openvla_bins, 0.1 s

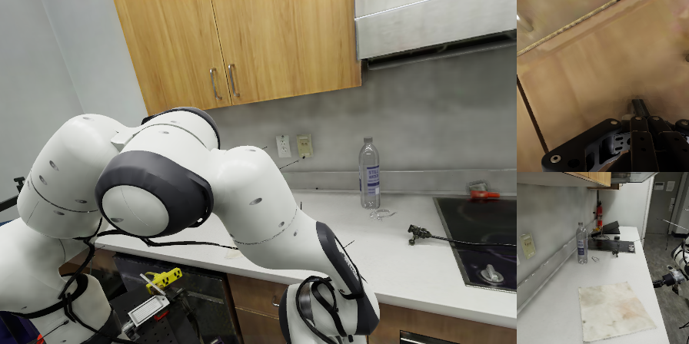R 203 390 741, 31 12 94, -82 -47 33, 0. Camera 542, -17 -94 -31

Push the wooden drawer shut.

127 128 127 128 128 128 116
